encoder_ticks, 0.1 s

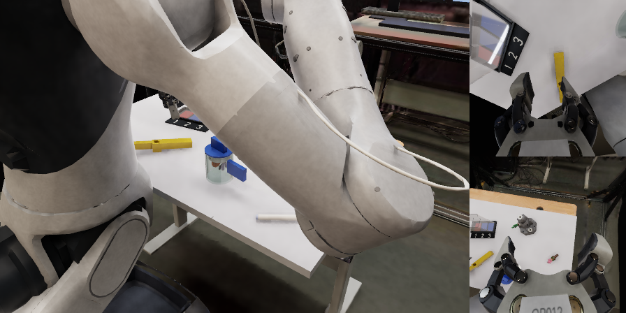R joints -76 -36 79 -136 -46 32 73, 454 -234 268, 81 14 -57, 17 -98 0, 126. L joints 12 -47 13 -115 7 28 -60, 344 117 90, 14 -12 -98, -69 -72 -1, 54. Camera -253 -539 490, 67 52 -53, 61 -79 0
1183,1637,2946,502,1528,2416,2877,126,2181,1512,2196,734,2124,2365,1365,54

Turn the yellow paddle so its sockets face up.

1183,1637,2946,502,1528,2416,2877,126,2208,1509,2202,713,2129,2421,1389,48
